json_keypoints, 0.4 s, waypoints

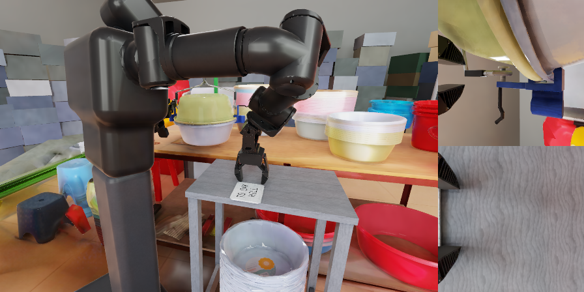R 342 -265 4, 23 12 -97, 47 -88 0, 71. L 410 355 264, 79 49 37, -53 85 1, 25. Camera -275 -706 360, 68 68 -28, 71 -71 0
{"right": {"points": [314.0, -279.6, 120.1, 320.2, -225.0, 4.1, 362.8, -305.3, 4.2]}, "left": {"points": [314.9, 296.2, 219.1, 397.7, 373.8, 264.2, 421.6, 335.3, 263.7]}}

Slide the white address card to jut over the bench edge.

{"right": {"points": [295.7, -288.3, 117.4, 300.7, -235.0, 1.1, 342.6, -313.7, 1.1]}, "left": {"points": [314.9, 296.2, 218.9, 397.4, 374.3, 264.1, 421.9, 334.8, 263.7]}}
